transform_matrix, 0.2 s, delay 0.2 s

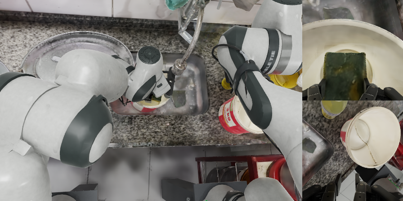R 389 -293 383, -32 -16 -93, -64 -69 34, 30. L 473 -44 97, -5 -17 -98, -98 21 1, 65. Camera 181 123 1084, 24 -16 -96, -4 -99 16
right matrix: 0.693 -0.644 -0.323 0.389 -0.711 -0.686 -0.158 -0.293 -0.120 0.339 -0.933 0.383; gripper: 0.030
left matrix: -0.202 -0.978 -0.046 0.473 -0.964 0.207 -0.169 -0.044 0.175 0.010 -0.985 0.097; gripper: 0.065

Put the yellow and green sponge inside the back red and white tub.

right matrix: 0.693 -0.644 -0.324 0.388 -0.711 -0.685 -0.158 -0.293 -0.120 0.339 -0.933 0.383
left matrix: -0.230 -0.972 -0.042 0.478 -0.959 0.233 -0.162 -0.050 0.167 0.003 -0.986 0.052; gripper: 0.024
